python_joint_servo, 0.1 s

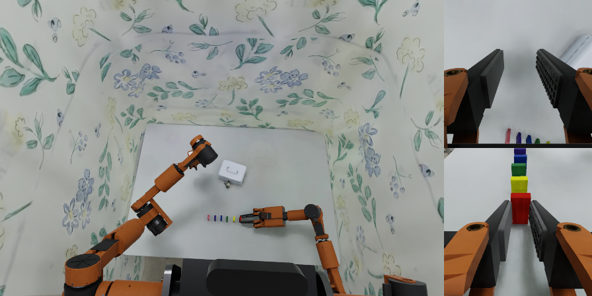R joints 102 -100 80 76 53 -80 97, 324 -29 32, -1 87 -49, 100 1 -1, 17. L joints -122 -97 136 -85 -12 109 -69, 533 184 133, 12 5 -99, 36 -93 0, 34. Camera 38 51 1327, 45 3 -89, 6 -100 0
right.servo_j([1.788, -1.737, 1.388, 1.327, 0.926, -1.390, 1.691])
right.gripper.move(0.017)
left.servo_j([-2.123, -1.693, 2.375, -1.483, -0.205, 1.896, -1.209])
left.gripper.move(0.034)

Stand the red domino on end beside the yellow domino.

right.servo_j([1.788, -1.736, 1.386, 1.328, 0.925, -1.390, 1.692])
right.gripper.move(0.035)
left.gripper.move(0.035)
